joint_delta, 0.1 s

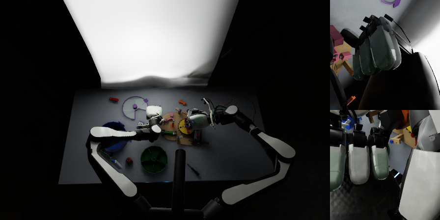R joints -20 -59 72 -102 60 -49, 443 -86 143, 25 9 -96, 44 -89 3, 27, tips 44 96 65, 48 46 73, 19 76 -1, 32 72 -13, 47 73 -29. L joints 32 -76 57 87 63 -44, 441 111 31, 7 -30 -95, 98 20 1, 12, tips 16 -90 64, 20 -54 70, 9 -76 -4, 27 -74 -14, 44 -77 -30. Camera -31 42 1209, 42 2 -91, 5 -100 0

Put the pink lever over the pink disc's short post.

R527427561467586495480t500501500i500500500 L500500500500500500488t500500500i500501500l500500500
